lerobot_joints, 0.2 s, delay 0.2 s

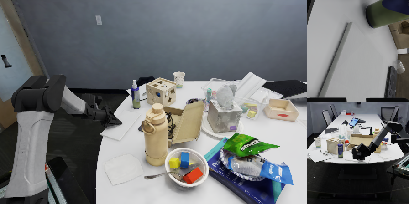R joints 47 135 80 8 44 -31, 434 267 18, 84 -12 -53, 43 -44 79, 0. Camera 112 -329 549, 59 61 -53, 70 -71 -3
{"j1.pos": 46.9, "j2.pos": 134.7, "j3.pos": 79.7, "j4.pos": 8.1, "j5.pos": 43.8, "j6.pos": -31.1, "grip.pos": 0}

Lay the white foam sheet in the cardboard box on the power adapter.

{"j1.pos": 50.9, "j2.pos": 138.4, "j3.pos": 88.4, "j4.pos": 1.9, "j5.pos": 45.8, "j6.pos": -26.0, "grip.pos": 0}
